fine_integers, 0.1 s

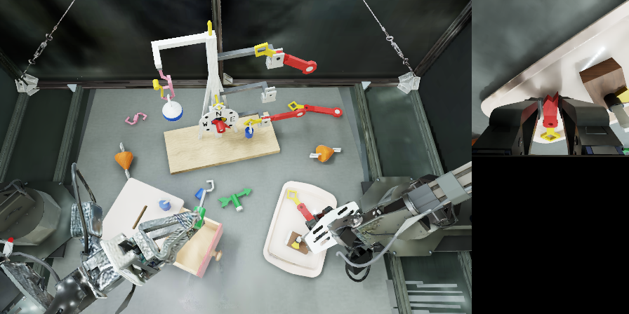R -13 -237 17, 28 18 -94, -54 84 0, 17. L -90 23 371, 62 -79 0, 0 0 -100, 16. Camera -196 -27 821, 42 -2 -91, -2 -100 1
-1260,-23683,1737,-7913,26944,1348,1711,-8979,2330,37064,-6328,18395,-18394,1577

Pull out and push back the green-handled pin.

-1258,-23689,1733,-7913,26945,1346,2821,-8968,2329,37039,-6348,18412,-18387,127
